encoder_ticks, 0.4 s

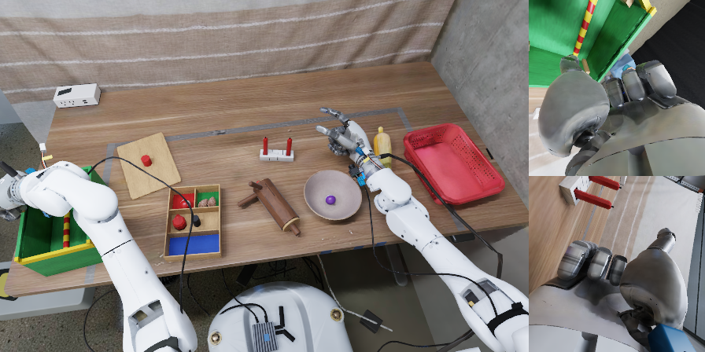R joints -49 -31 -21 -78 35 15 2, 651 -177 164, 42 91 6, -86 37 35, 95, tips -63 -111 233, -62 -224 231, -20 -142 134, 1 -143 131, 21 -149 124. L joints 37 -1 -22 -98 124 31 -62, 529 565 154, -3 14 -99, 11 98 13, 65, tips -73 129 220, -73 206 220, -32 149 122, -11 150 120, 9 156 113. Camera 68 86 850, 53 -10 -84, -18 -98 0
1491,1698,1813,1163,2452,2218,2066,95,-63,-111,233,-62,-224,231,-20,-142,134,1,-143,131,21,-149,124,2465,2039,1801,931,3456,2398,1342,65,-73,129,220,-73,206,220,-32,149,122,-11,150,120,9,156,113

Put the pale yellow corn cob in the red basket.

1491,1698,1813,1163,2452,2218,2066,95,-63,-111,233,-62,-224,231,-20,-142,134,1,-143,131,21,-149,124,2440,2044,1803,893,3483,2369,1295,72,-74,127,220,-74,208,220,-32,149,122,-11,150,120,9,157,113
